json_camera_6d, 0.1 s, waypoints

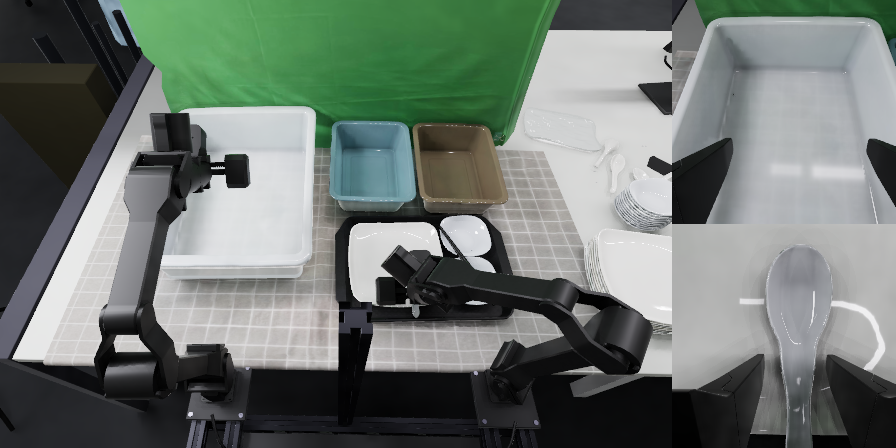R 181 159 904, -1 18 98, 100 -2 1, 40. L -257 -113 773, -2 -25 97, 100 -3 2, 86. Camera 863, 0 -57 -82
{"right": {"position": [0.181, 0.159, 0.904], "rotation": [-0.025, -0.983, 0.179, 1.000, -0.024, 0.011], "gripper": 0.040}, "left": {"position": [-0.257, -0.113, 0.773], "rotation": [-0.021, -0.968, -0.251, 0.999, -0.026, 0.018], "gripper": 0.086}}

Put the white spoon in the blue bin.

{"right": {"position": [0.180, 0.160, 0.904], "rotation": [-0.020, -0.983, 0.184, 1.000, -0.020, 0.001], "gripper": 0.040}, "left": {"position": [-0.257, -0.113, 0.773], "rotation": [-0.021, -0.968, -0.252, 0.999, -0.026, 0.018], "gripper": 0.086}}
